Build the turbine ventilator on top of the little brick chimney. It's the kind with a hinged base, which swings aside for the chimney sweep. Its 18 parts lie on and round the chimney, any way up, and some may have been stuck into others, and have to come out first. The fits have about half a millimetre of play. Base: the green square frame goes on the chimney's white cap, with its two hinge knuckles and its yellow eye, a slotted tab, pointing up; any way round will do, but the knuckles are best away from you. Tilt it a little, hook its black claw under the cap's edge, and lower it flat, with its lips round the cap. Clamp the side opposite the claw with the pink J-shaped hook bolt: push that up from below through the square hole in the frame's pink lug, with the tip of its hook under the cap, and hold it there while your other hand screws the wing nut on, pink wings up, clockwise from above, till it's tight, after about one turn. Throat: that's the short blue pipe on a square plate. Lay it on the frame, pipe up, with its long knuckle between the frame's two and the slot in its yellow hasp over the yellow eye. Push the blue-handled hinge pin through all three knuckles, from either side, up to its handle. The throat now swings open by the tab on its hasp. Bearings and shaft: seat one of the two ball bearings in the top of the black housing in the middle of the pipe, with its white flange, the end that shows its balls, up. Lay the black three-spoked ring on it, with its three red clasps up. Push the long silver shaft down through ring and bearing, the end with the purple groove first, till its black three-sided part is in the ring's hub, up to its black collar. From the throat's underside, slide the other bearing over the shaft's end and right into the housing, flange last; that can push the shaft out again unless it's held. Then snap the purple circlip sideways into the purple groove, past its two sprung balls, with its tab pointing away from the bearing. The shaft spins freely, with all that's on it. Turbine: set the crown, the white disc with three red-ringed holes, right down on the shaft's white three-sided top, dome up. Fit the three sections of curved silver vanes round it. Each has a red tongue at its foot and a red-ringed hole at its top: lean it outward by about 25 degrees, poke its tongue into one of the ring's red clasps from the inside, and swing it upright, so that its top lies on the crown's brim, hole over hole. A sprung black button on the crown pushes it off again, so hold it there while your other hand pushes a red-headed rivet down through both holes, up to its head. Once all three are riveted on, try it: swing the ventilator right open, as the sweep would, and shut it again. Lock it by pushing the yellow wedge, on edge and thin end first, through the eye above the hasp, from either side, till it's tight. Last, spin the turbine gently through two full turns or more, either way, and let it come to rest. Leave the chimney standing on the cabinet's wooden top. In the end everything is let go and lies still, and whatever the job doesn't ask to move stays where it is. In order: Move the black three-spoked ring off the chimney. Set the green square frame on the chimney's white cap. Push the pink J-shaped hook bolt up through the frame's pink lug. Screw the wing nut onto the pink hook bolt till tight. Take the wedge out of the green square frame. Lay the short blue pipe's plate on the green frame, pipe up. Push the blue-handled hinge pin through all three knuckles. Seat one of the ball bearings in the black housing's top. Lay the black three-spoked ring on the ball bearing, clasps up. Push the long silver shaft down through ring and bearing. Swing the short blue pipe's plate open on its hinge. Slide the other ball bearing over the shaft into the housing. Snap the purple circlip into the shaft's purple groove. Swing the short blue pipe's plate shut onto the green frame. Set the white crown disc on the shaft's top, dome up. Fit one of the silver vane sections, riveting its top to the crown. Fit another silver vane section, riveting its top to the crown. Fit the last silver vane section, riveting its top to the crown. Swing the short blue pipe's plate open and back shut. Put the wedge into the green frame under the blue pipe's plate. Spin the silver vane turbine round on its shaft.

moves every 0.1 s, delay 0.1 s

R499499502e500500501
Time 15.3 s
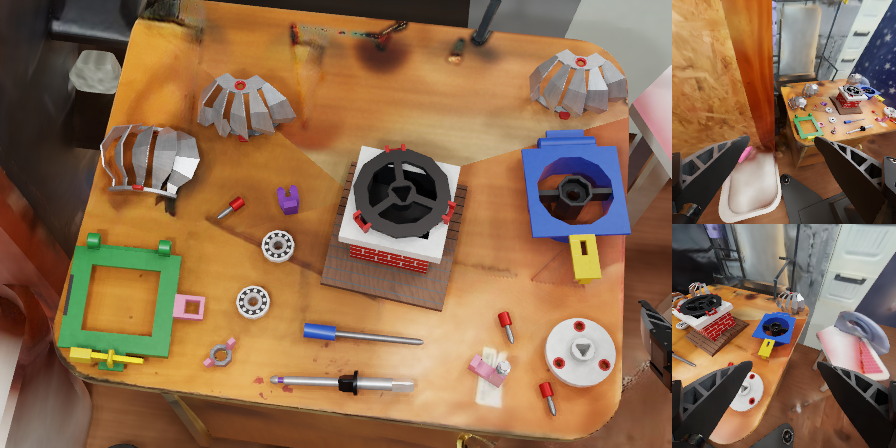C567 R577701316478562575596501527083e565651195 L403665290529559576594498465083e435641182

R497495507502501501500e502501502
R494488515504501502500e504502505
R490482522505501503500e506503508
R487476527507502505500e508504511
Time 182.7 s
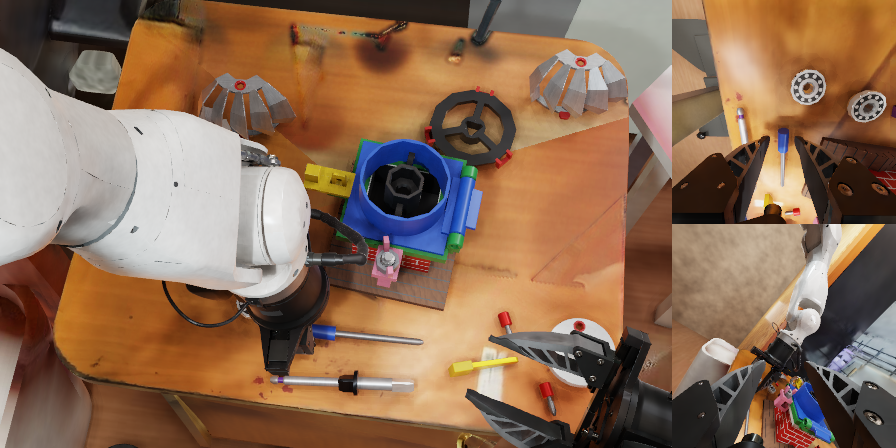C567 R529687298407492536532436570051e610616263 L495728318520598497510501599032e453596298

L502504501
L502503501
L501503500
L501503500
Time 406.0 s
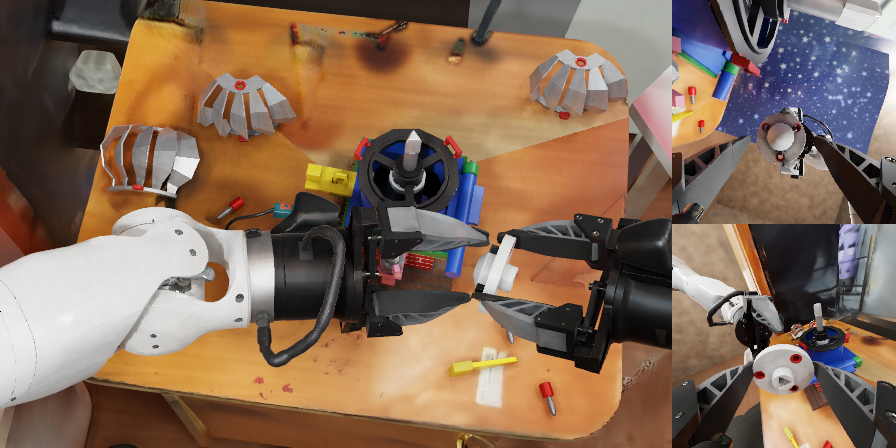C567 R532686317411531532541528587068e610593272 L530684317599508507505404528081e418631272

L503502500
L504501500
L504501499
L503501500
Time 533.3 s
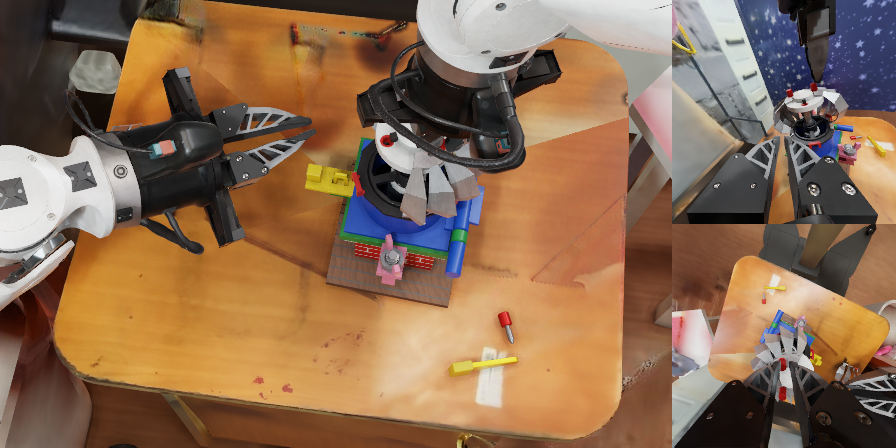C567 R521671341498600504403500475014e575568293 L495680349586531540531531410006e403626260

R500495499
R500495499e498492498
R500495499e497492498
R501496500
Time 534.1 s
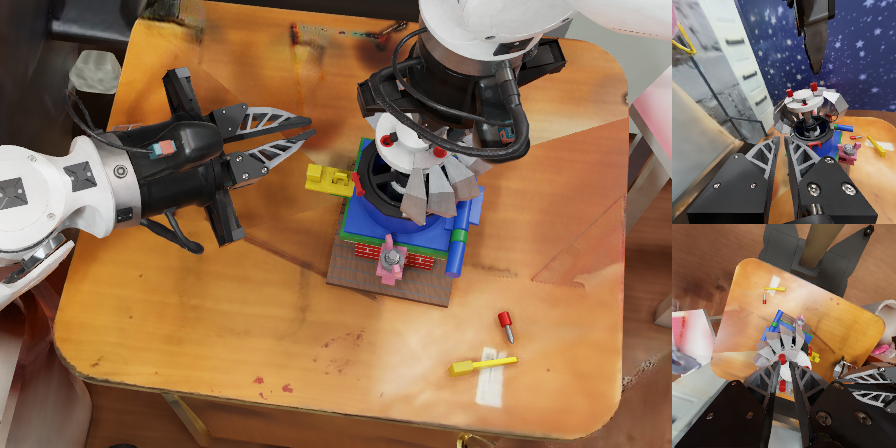C567 R521667341498600504403499475014e575565292 L495680349586531540531531410006e403626260

R501496499
R501496500
R501496500
R500498500
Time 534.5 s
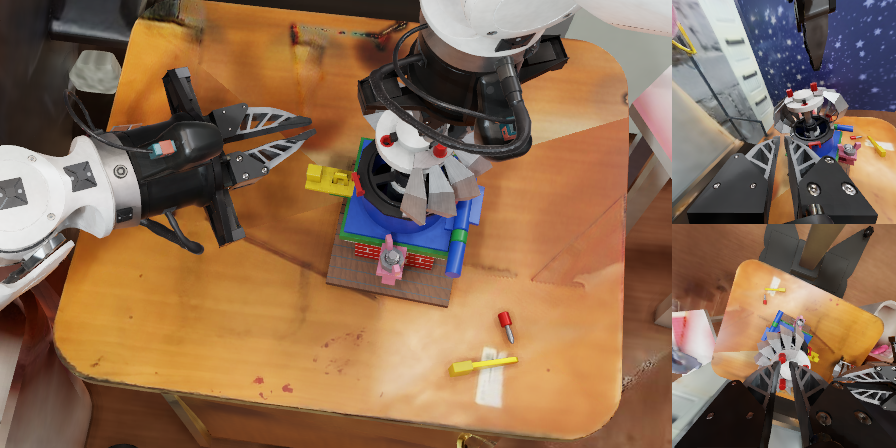C567 R521666341498600504403499475014e575564292 L495680349586531540531531410006e403626260

hold
hold
hold
R505501495500500500515 L498501500499498502500
R509502492499500500515 L496503501498496503500
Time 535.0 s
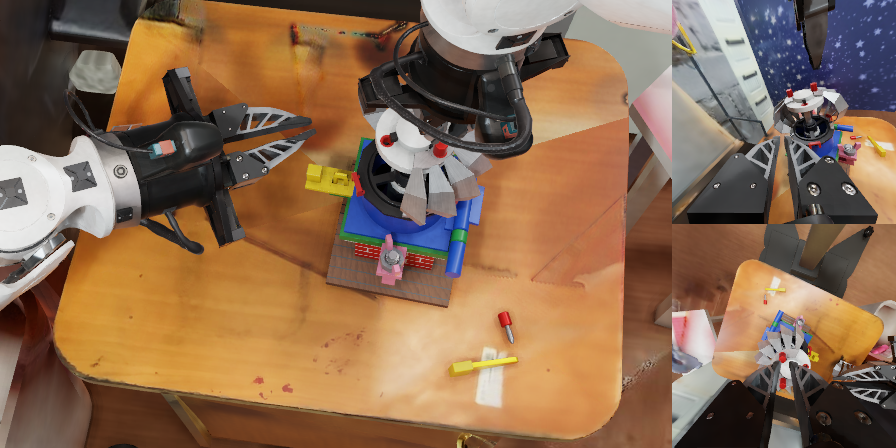C567 R522666340498600504403499475020e576564291 L494681349585532541532531410006e403626260

R512503491499500500508 L496503501498496503500
R512503491499500500500 L496504500498496504500
R512503490 L496504500498496504500
R511503490499501499500 L496504500498496503500
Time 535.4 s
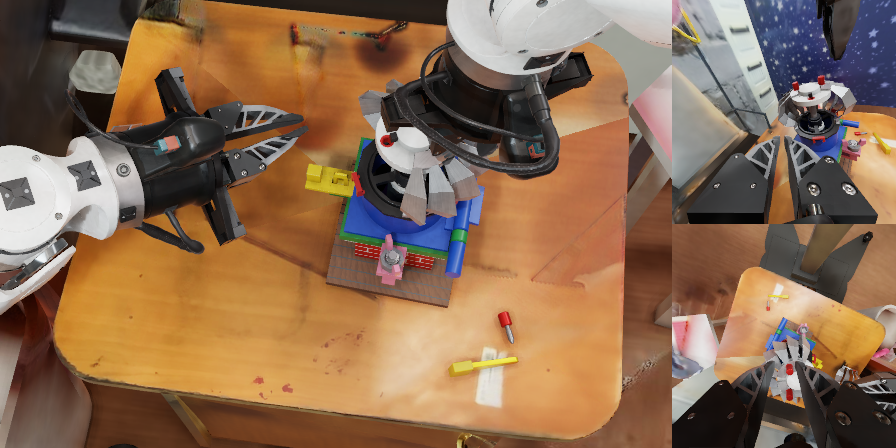C567 R526667336498600502403499475028e579564290 L492682351580538546536530412006e401625259

R508502492 L497503499498497503500
R507506495 L497504499498497503500
R508510495499500500500 L496503500498497503500
R508512492 L495504500498497503500
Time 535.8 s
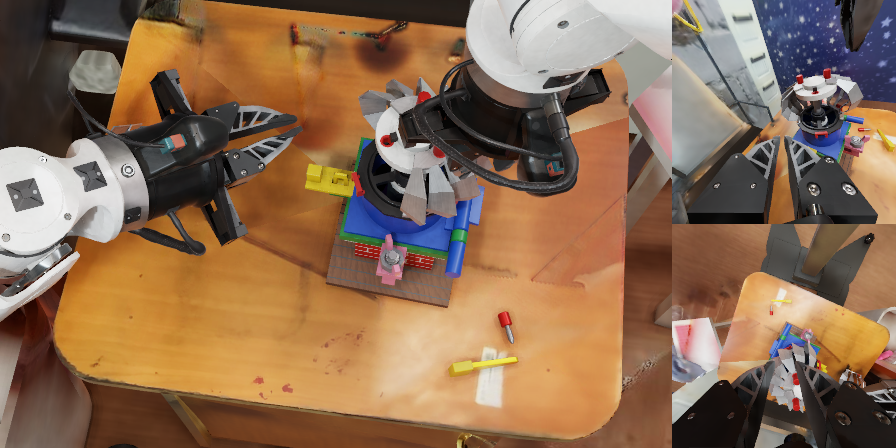C567 R529669334499600502403499476028e582564289 L491683351577542549539529413006e401625259

R508513492 L495504501498496503500
R508513493 L496504501498496503500
R508513492498500499500 L496503500498497503500
R508513492e501502500 L495503500498496503500
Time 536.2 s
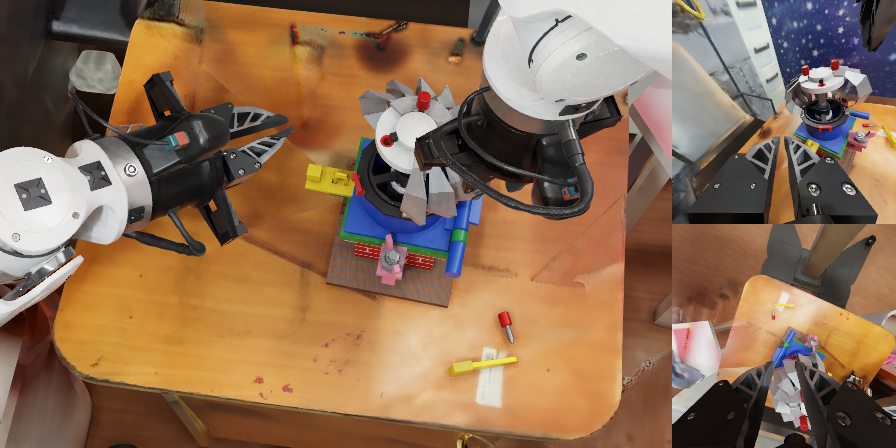C567 R532674331499600500403499476028e584566288 L489685352571547552543529414006e400624258

R506509494 L496502501499497502500
R505510495 L497503500499498502500
R504512496 L495504501498497502500
R506515495 L495504501498496503500
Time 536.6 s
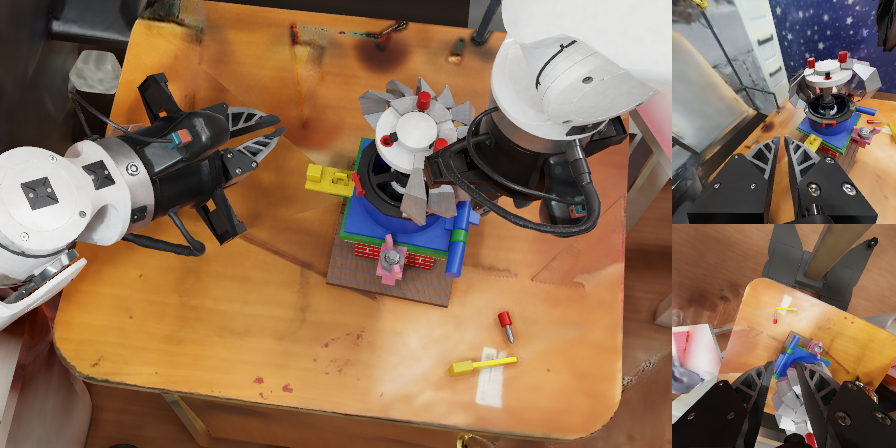C567 R534677330500600500403500476028e584567289 L487686352568550554546529416006e400624258

R506515495 L495504501498496503500
R505515494499501500500 L496503501499497503500
R505515494 L495503502499497503500
R505515495 L495503501498496503500
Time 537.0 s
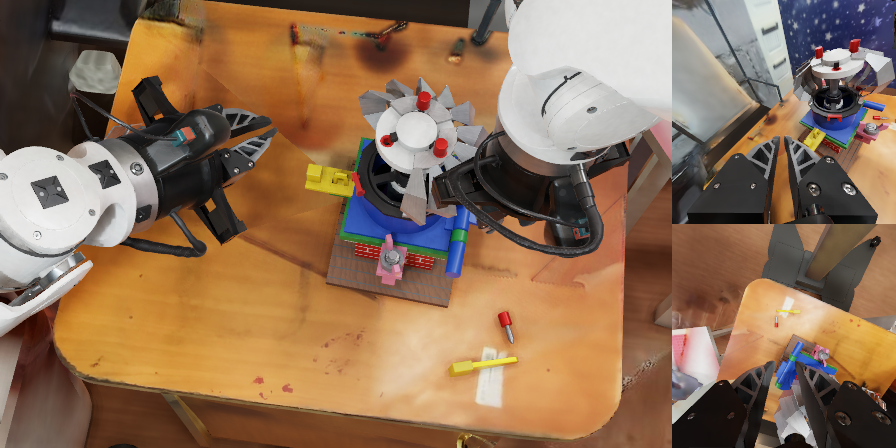C567 R536683328500600500403500476028e585570289 L485687353562554556549529418006e400624258

R505513495 L496502501498497502500
R504513496 L497502502499497502500
R504515496499500500500 L495503503499496503500
R505516496 L496503501498497502500
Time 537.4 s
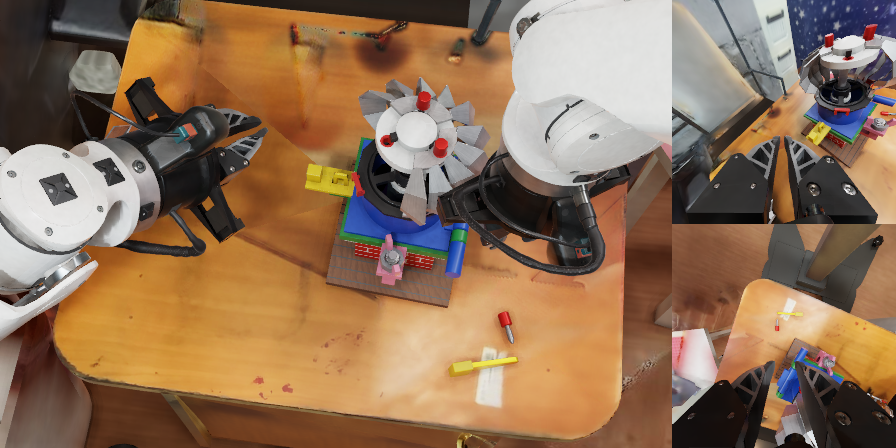C567 R537689326499600499403499476028e586573290 L483689354556559558553529420006e400624258

R505515497 L495503501498497502500
R504515497 L495503502498496503500
R504515498499501500500 L496503502499496503500
R504515497 L496502503499497502500
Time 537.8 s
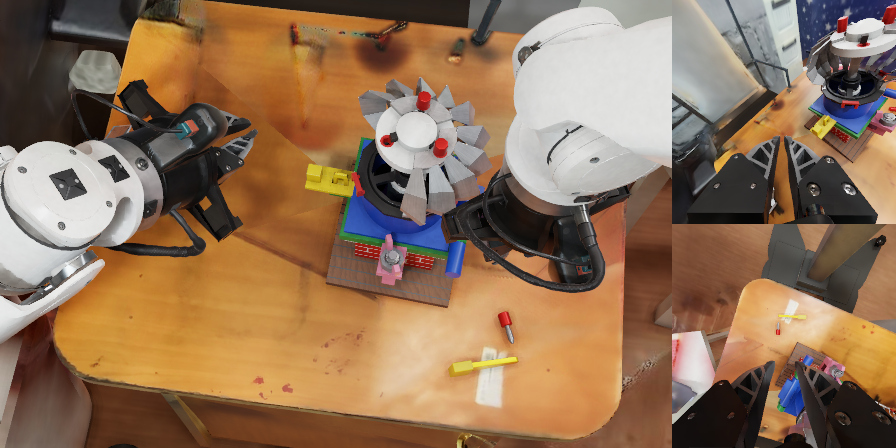C567 R538694325499600498403499477028e586577291 L480691355550562560556529423006e401624259

R504514498 L496503502498497502500
R504514497 L495503502498497503500
R503515498 L495503502499497503500
R503515498 L495503503499496502500
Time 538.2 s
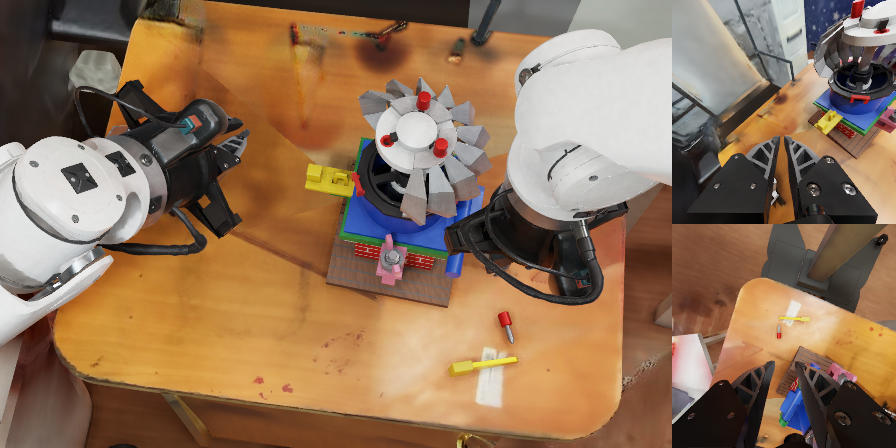C567 R539699325499600498403499477028e585580291 L478692355546565560558529424006e401625259

R503515498499500499500 L496504502498496502500
R504516498 L495505501498496503500
R504516497 L494504501498496503500
R504516497 L494504502498497503500e501498504
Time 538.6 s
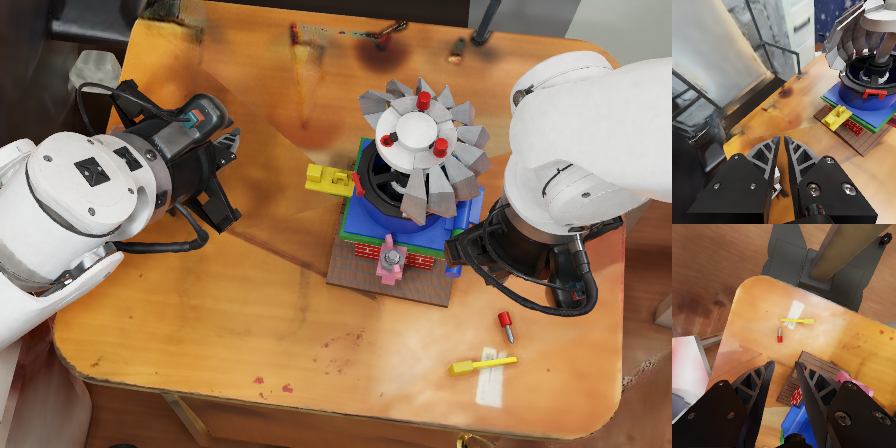C567 R540705324500600497403499477028e584583292 L476694357539568561562530427006e402625260

R503514498 L495504502498497502500
R503514498 L495504502499497503500
R503515498 L494505501498496503500
R503515498 L494505501498496503500
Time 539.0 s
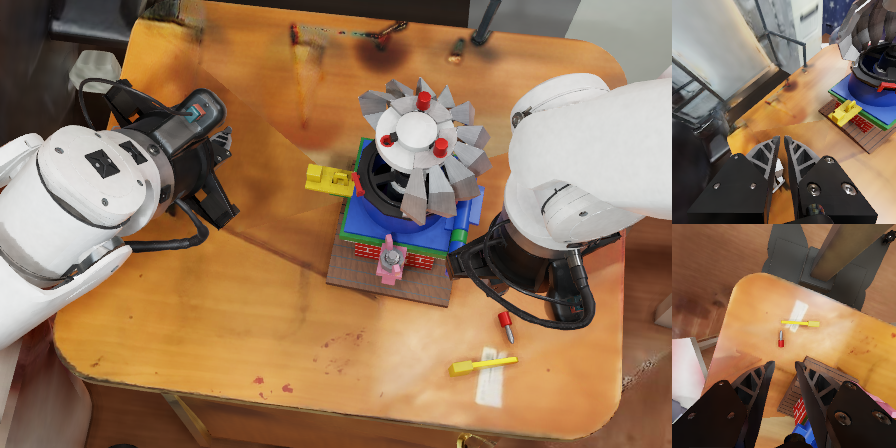C567 R541711323500600497403499477028e583588293 L473696357533572561565530430006e403625261

R503515498 L494504502498496503500
R503516498 L494505502498497502500
R503516498499500500500 L494504503499497502500
R503516498 L493504503498496503500
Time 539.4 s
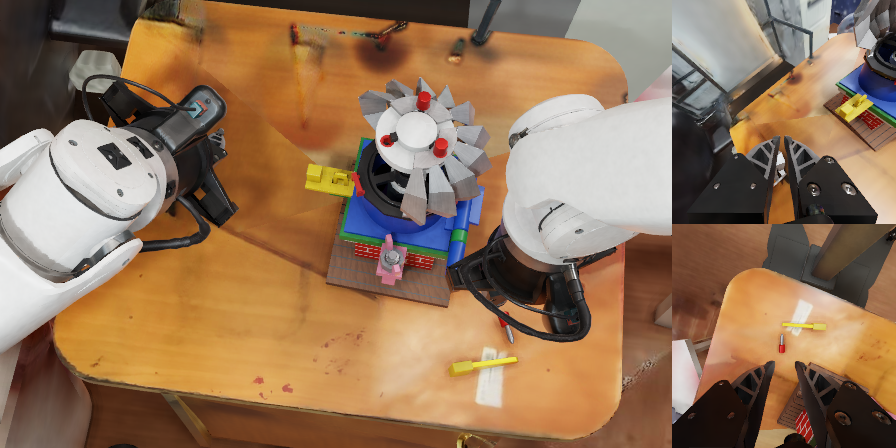C567 R541717322500600497403499477028e582591294 L471698358527574561567531433006e405626262

R503514499 L496504501498496503500
R502508499 L492505503498495504500
R502503500 L489508504497493505500
L488509504496492505500
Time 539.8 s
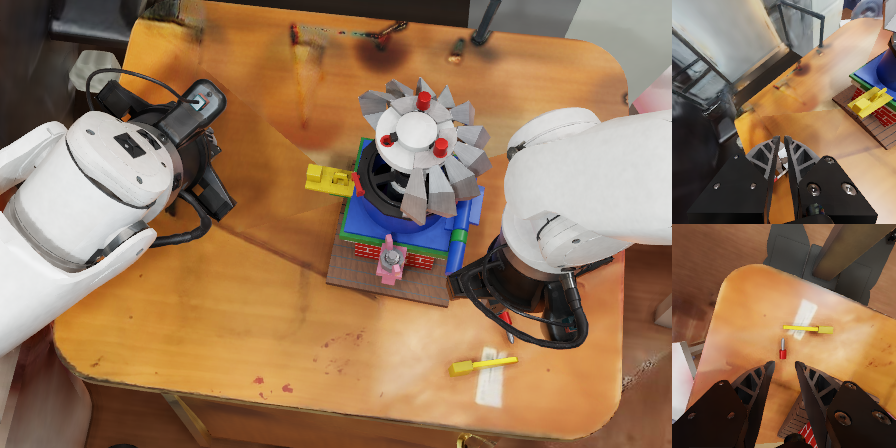C567 R542721322500600496403499477028e581594294 L468699359519577560570533436006e407627264

L489508503496493505500e507499510
L488509503497493505500e507498511
L488508505497493506500
L488509504496493506500
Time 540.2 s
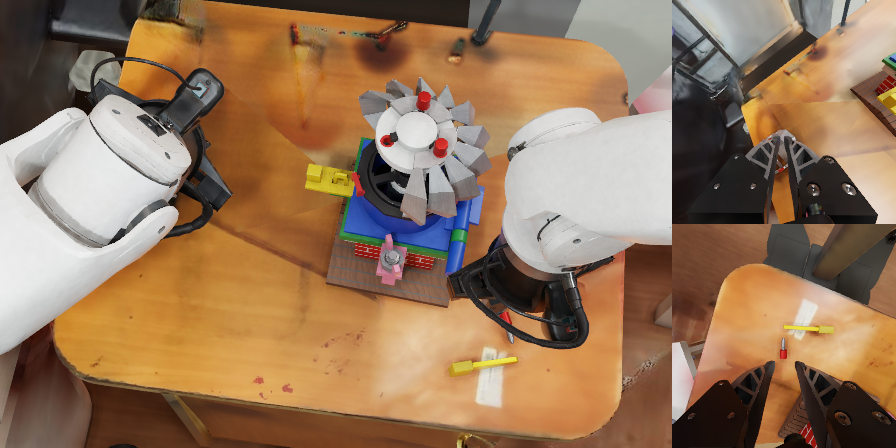C567 R542721322500600496403499477028e581594294 L463703361506581558574535442006e410628267

L489507504497493505500
L489506504497493505500
L490508503496493505500e511497513
L490507503497493505500e510494514
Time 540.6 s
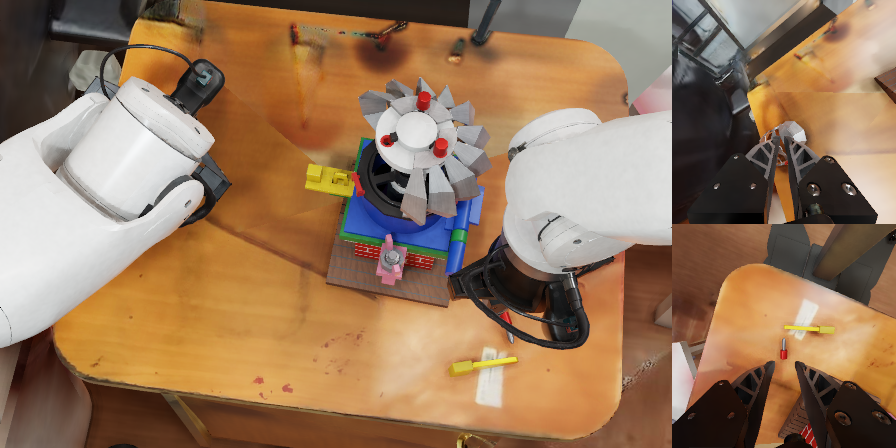C567 R542721322500600496403499477028e581594294 L459707362493585552577538449006e416630271

L490504505498494506500
L494505502497496504500
L494504502498496503500
L491503503498495504500e507493511
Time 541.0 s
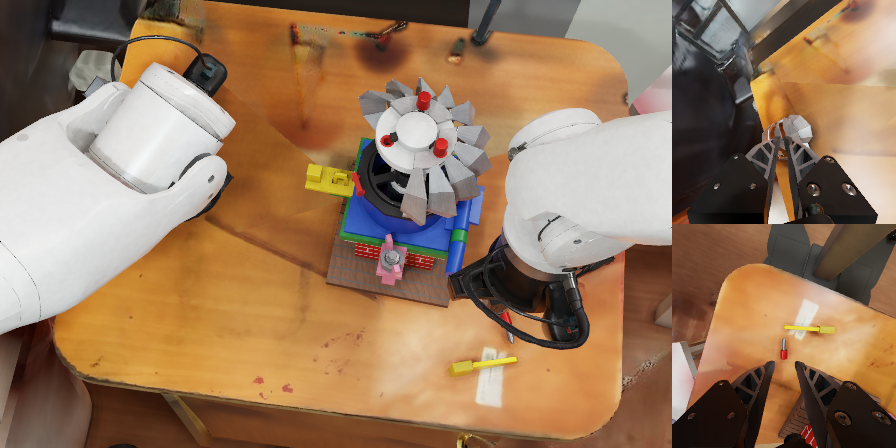C567 R542721322500600496403499477028e581594294 L456708364485586549578541453006e419629275

L494505501498495503500e508490513
L493502503499496504500
L494503502498496504500
L496503501498496503500
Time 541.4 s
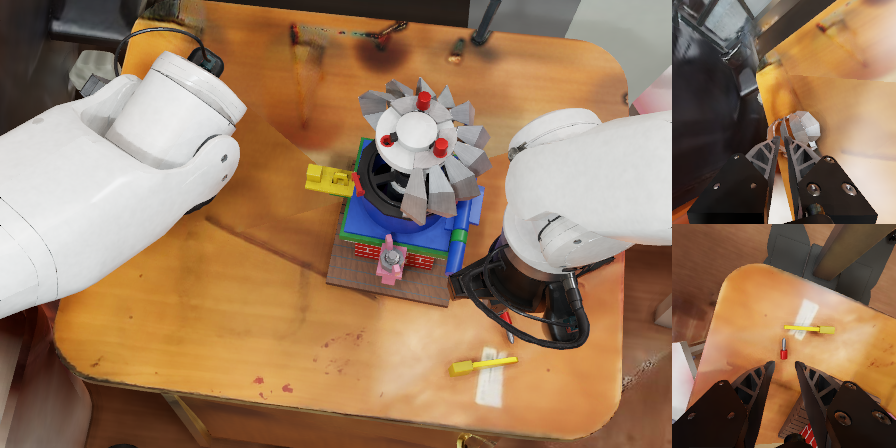C567 R542721322500600496403499477028e581594294 L453710364476586545579544457006e423627279

L495502502499497502500e506490510
L496502501499498502500e503486511
L494499503499498503500
L497502501499497502500
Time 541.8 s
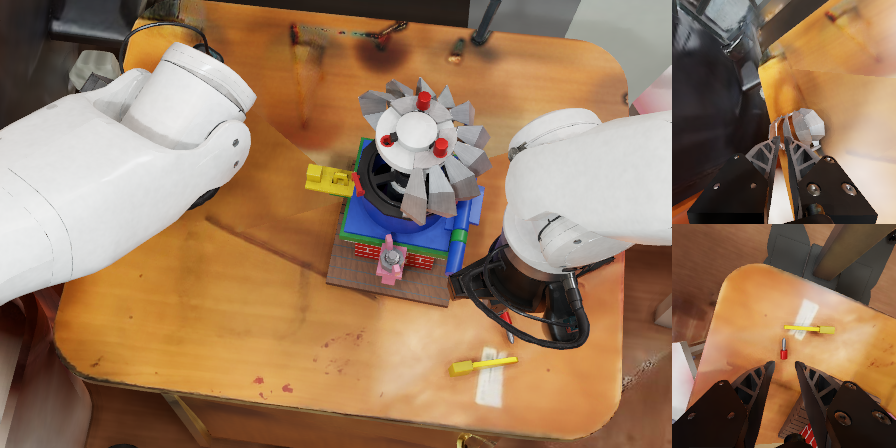C567 R542721322500600496403499477028e581594294 L452711365472586543580545460006e426625282

L496503501499497503500
L496503500498497502500e508491510
L496503500498497502500e508488511
L493499504499497504500
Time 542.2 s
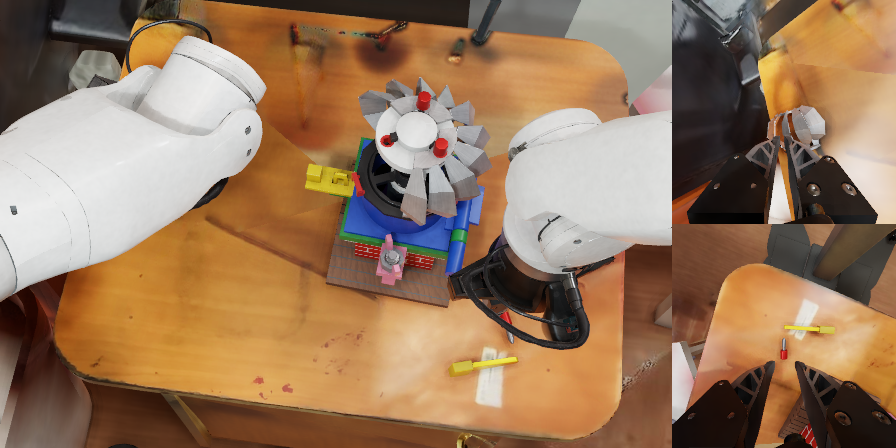C567 R542721322500600496403499477028e581594294 L451712365468586539580547463006e429624284

L496502501499497503500
L495502501499497503500
L496503500498497502500e511492508
L497503500498497502500e509489509
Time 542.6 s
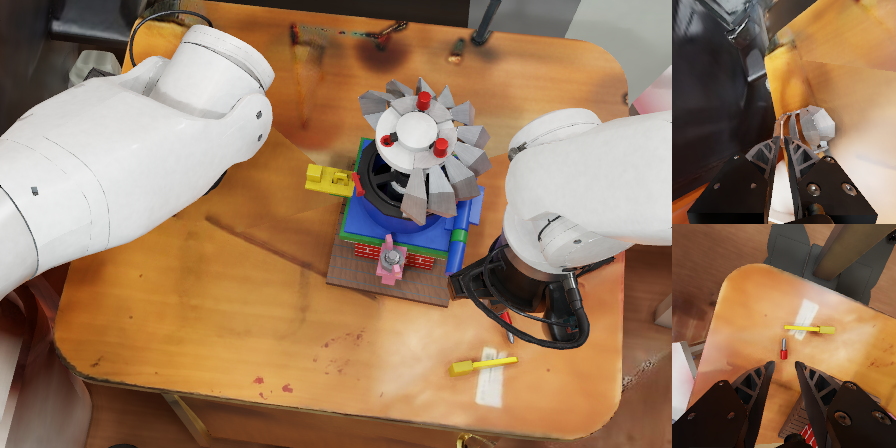C567 R542721322500600496403499477028e581594294 L450713365463586535580548465006e433622286

L496498503
L498499501
hold
hold
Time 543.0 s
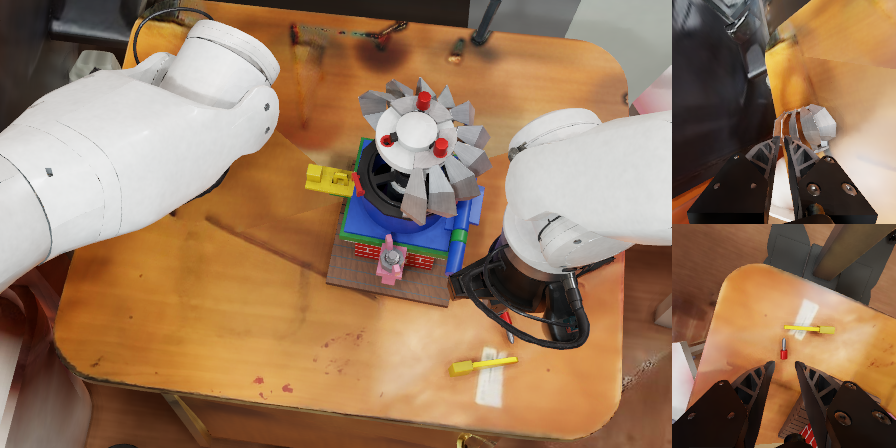C567 R542721322500600496403499477028e581595294 L449713366461585535580550466006e435620288

R500504499 L497503501
R500507499 L496506503
R499508498 L496507503
R499508499 L496507502501501500500
R499507499 L496508501e504494504
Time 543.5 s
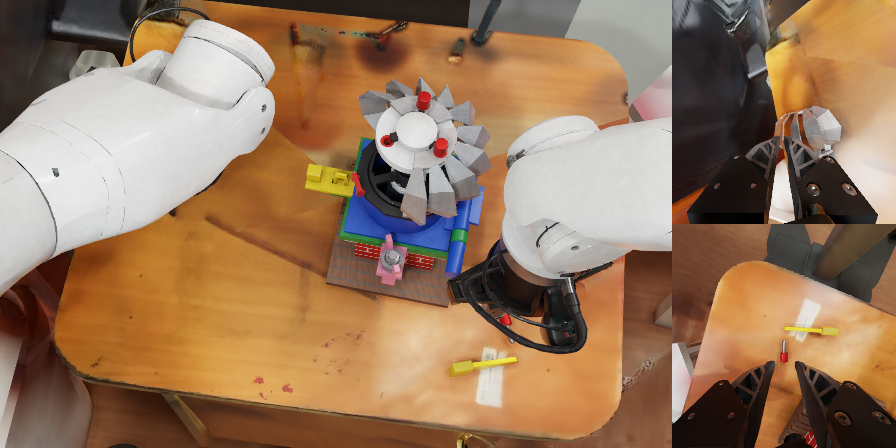C567 R542724322500600497403499477028e580596294 L448714367462585536580550466006e436620289

R500506499 L496507500e506493505
R500506499 L496502504
R499505499 L497504502
R499505499 L498504501500500501500
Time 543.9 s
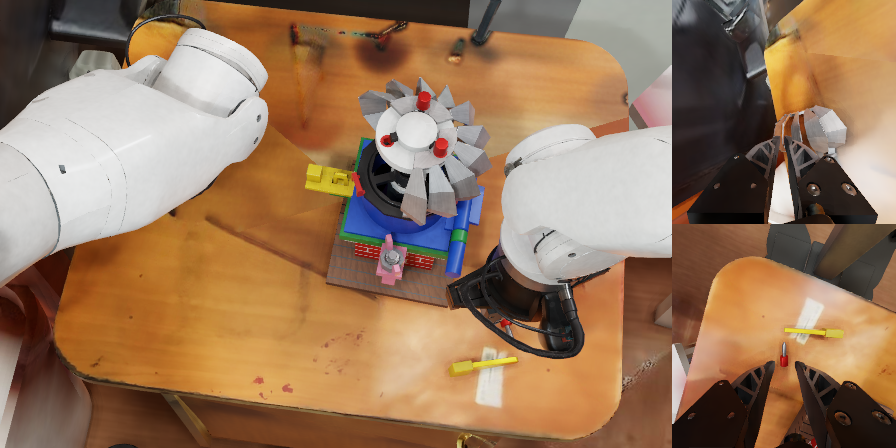C567 R542726322500600496403499477028e579598294 L447717368462585536580550466006e438619289

R499504500 L498505500
R500504500 L499505500
R499503500 L498504500e504496503
R499503499 L499504499e505495504
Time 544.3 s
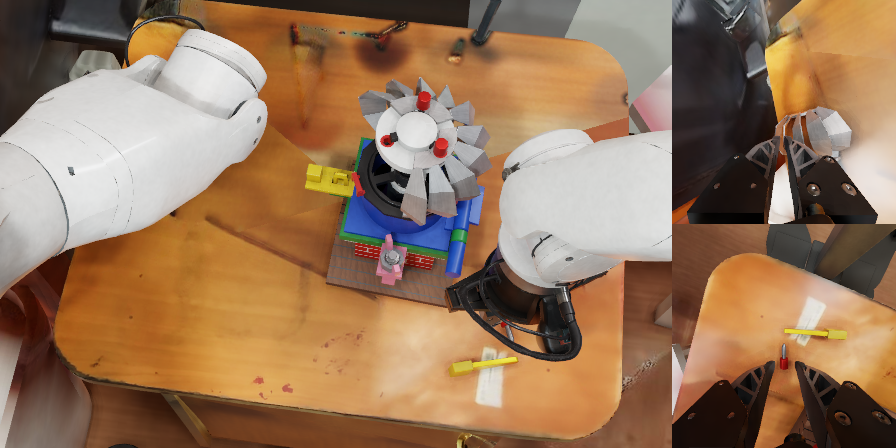C567 R542728322500600496403499477028e579599294 L446718368461585536579551466006e439619290

R499503499 L498501502
R500503500501500500500 L498502502
R500504500 L498503502
R499504498 L498504501
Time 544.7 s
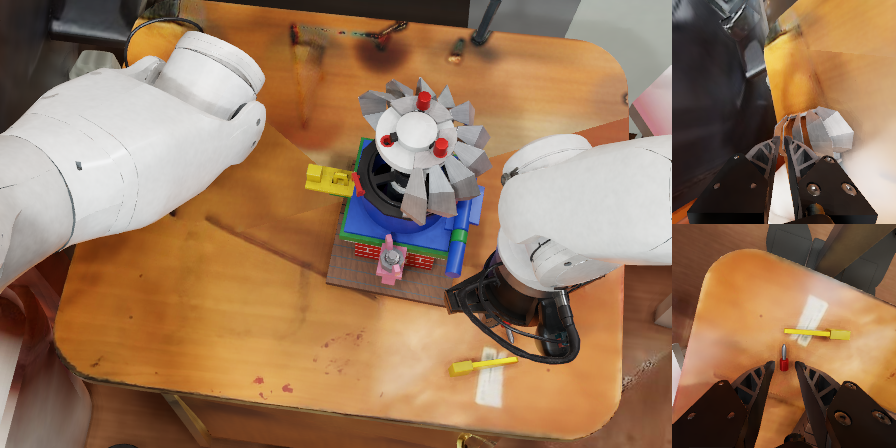C567 R542729322500600497403499477028e578600294 L446719369461585536579551466006e441618290

R499504499 L498505499
R499502500 L499504499
R500502500 L499505498500500501500
R499503499 L500506498
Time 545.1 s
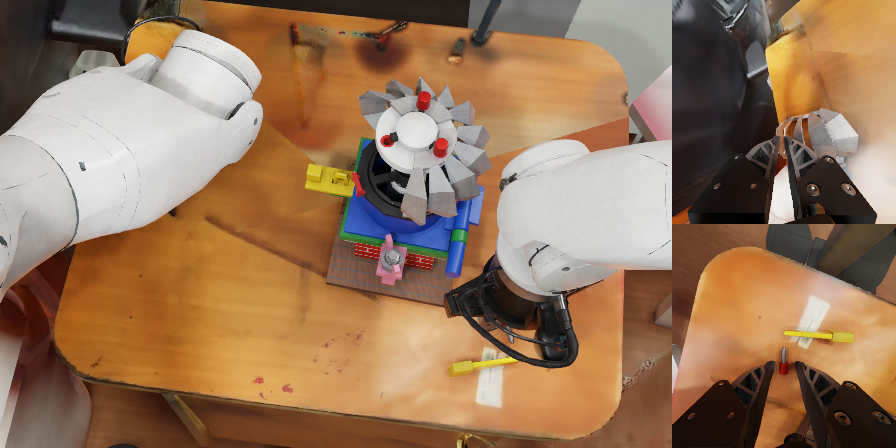C567 R542730321500600497403499477028e578601294 L445719369461584536579551467006e442619290

R499502499 L499504498e504497502
Le502496502
R500500500500500500472 L500499501500501500495
R500500500500500500472 L501500500500501500495
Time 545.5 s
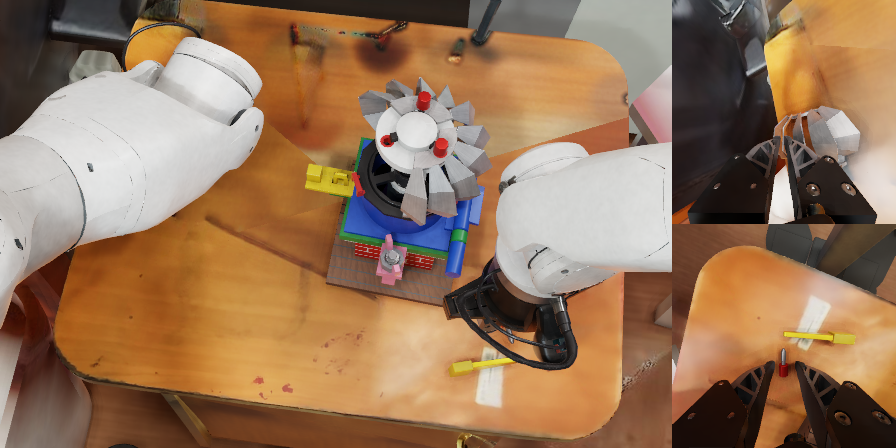C567 R542731321500600497403499477014e578602294 L445721369460584536579552466001e443619291

R500500500500500500487
R499500500500500500491
R499500500500500500491
R500500500500500500491
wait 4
R500495500500498500491 L501495499500502500499
R500490500500496500491 L501489497500503500499
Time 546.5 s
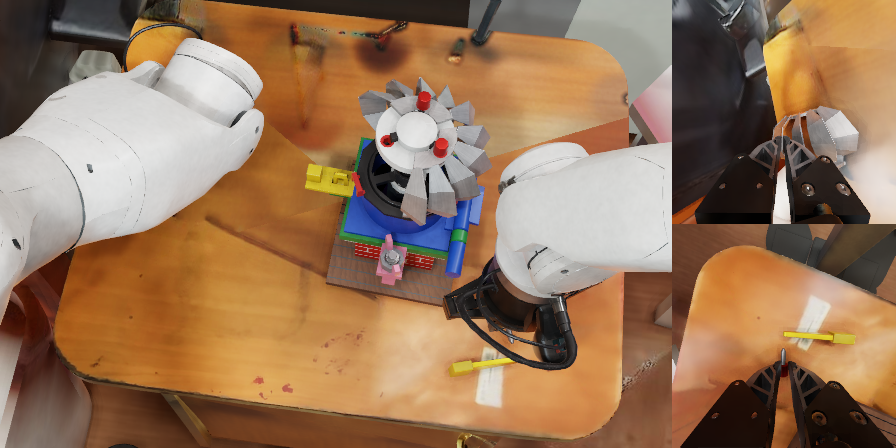C567 R542731321500600497403499477010e578601294 L445720369460584537578552466001e442618291

R500487501500495500491 L502485497500504500499
R500487500500496500491 L505487496499504499499
R500490500500493500491 L506489493499507499499
R500492499500490500491 L505491490500509499499
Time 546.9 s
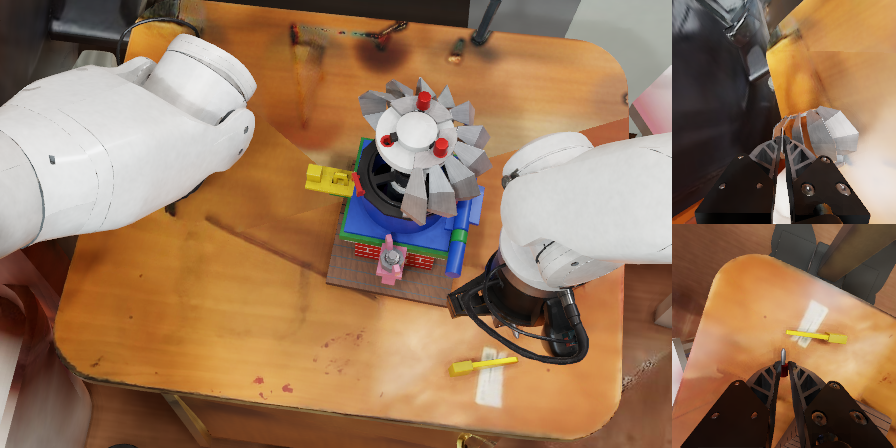C567 R543726321500600497405499468010e579597294 L445714367463584539576552460001e435612291

R501494499500490500491 L505492489500510499499e483480500
R500495499500492500491 L506494491499508500499e491483502
R500496499500492500491 L505495490499508500499
R500496499500490500491 L504497487500510500499
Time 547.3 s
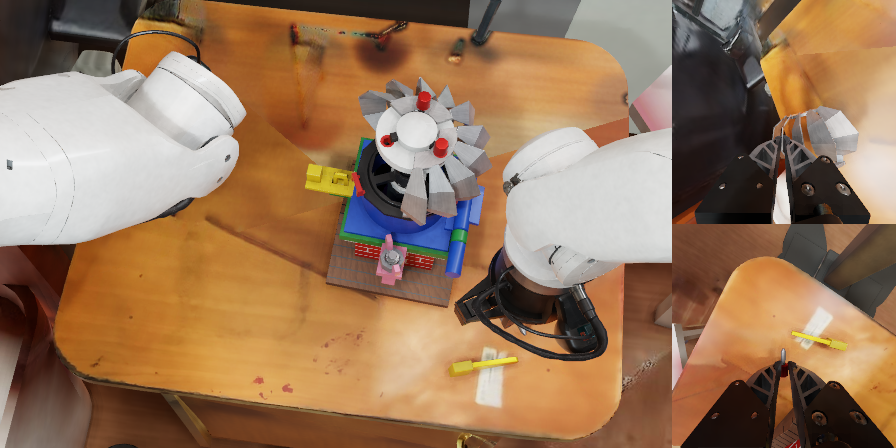C567 R543724321501600498409500458010e579595294 L446712364468584543571551452001e429607291

R501496499500489500491 L505498485500511499499
R501497499500491500491 L507499487499509499499
R501497499500491500491 L505500487499509500499
R500497499500490500491 L505501487500510500499
